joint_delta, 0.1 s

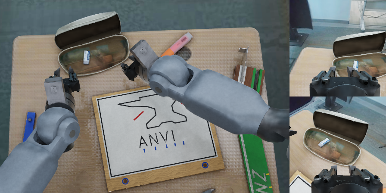R joints -8 74 -50 70 68 -38 18, 590 86 81, 45 37 -81, 66 -75 2, 29. L joints 49 -49 7 -97 -65 24 -41, 566 266 102, 74 7 -67, 9 -100 0, 29. Camera 110 50 1324, 28 -1 -96, -4 -100 0

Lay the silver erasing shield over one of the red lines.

R493466497552548519557501 L500500500500500500500501
